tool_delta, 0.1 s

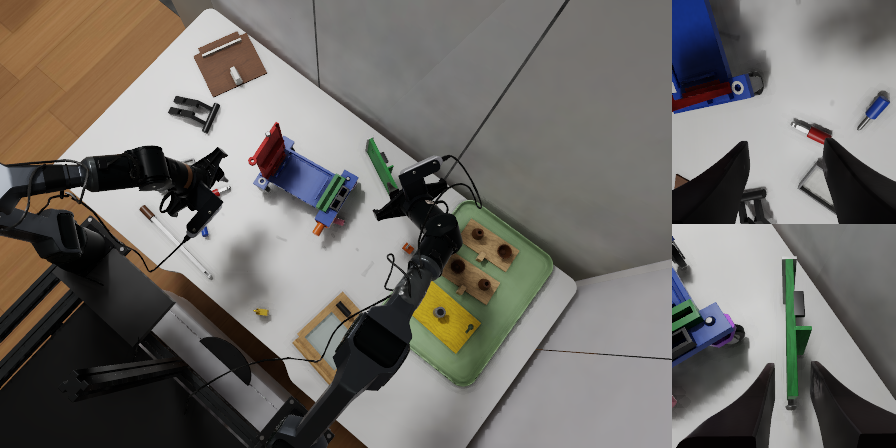R 132 1080 325, -30 71 64, 91 0 43, 26. L -257 1027 303, 26 96 14, -66 28 -70, 52. Camera 1191, 0 98 22, 100 0 0

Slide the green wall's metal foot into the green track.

R500500500500500500501 L509503499504498525499
